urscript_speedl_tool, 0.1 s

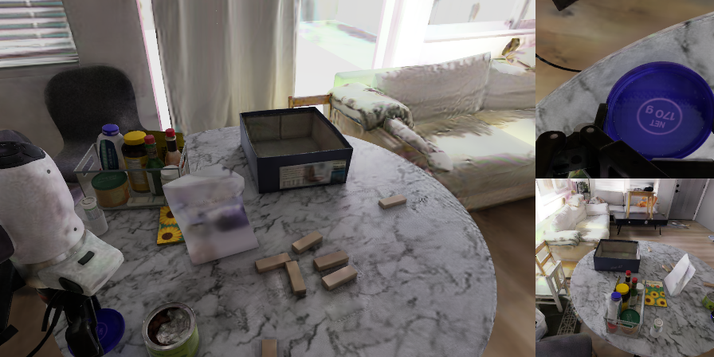R -279 527 314, 0 100 0, -42 0 91, 82. Camera 571, 0 57 82, 100 -1 0

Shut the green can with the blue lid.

speedl(in_tool([-0.139, -0.059, -0.065, -0.12, 0.00, 0.01]), a=5)
rq_move(132)
